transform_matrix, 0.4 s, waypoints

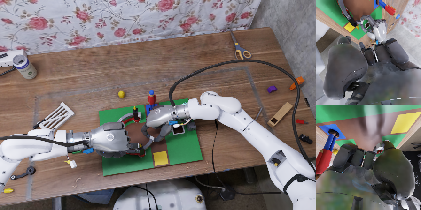R 448 2 75, -24 16 -96, -66 -75 4, 16, tips -65 -152 223, -62 -177 225, -24 -140 128, -9 -151 127, 10 -155 115. L 378 93 207, 19 -26 -95, 29 -91 30, 32, tips -68 152 208, -67 193 209, -31 151 116, -11 156 108, 6 158 101. Camera 112 38 1037, 45 -8 -89, -17 -98 0
right matrix: 0.711 -0.663 -0.236 0.448 -0.644 -0.748 0.160 0.002 -0.282 0.038 -0.959 0.075; gripper: 0.016; thumb: -0.065 -0.152 0.223; index: -0.062 -0.177 0.225; middle: -0.024 -0.140 0.128; ring: -0.009 -0.151 0.127; little: 0.010 -0.155 0.115
left matrix: 0.938 0.292 0.188 0.378 0.334 -0.907 -0.258 0.093 0.095 0.305 -0.948 0.207; gripper: 0.032; thumb: -0.068 0.152 0.208; index: -0.067 0.193 0.209; middle: -0.031 0.151 0.116; ring: -0.011 0.156 0.108; little: 0.006 0.158 0.101

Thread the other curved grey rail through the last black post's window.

right matrix: 0.711 -0.663 -0.235 0.448 -0.645 -0.747 0.160 0.003 -0.281 0.038 -0.959 0.075; gripper: 0.000
left matrix: 0.935 0.322 0.149 0.369 0.351 -0.901 -0.253 0.099 0.053 0.289 -0.956 0.195; gripper: 0.033
